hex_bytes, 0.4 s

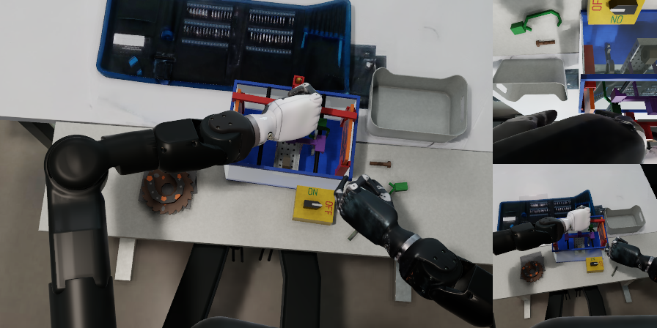R 205 1078 248, 10 71 69, -99 0 14, 40, tips -33 82 169, -36 143 179, -33 94 115, -52 95 112, -70 99 108. L 92 1076 402, 10 71 70, 99 0 -14, 16, tips 4 93 163, 5 135 175, 14 99 111, 32 102 111, 50 107 111. Camera 1279, 0 97 25, 100 0 0

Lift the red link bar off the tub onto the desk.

7E17EF7FF7FD7F67FE91080180C7FE8008008008008008008008008008008008008078007F9800800800FFF800800800800800800800800800800800800800800800
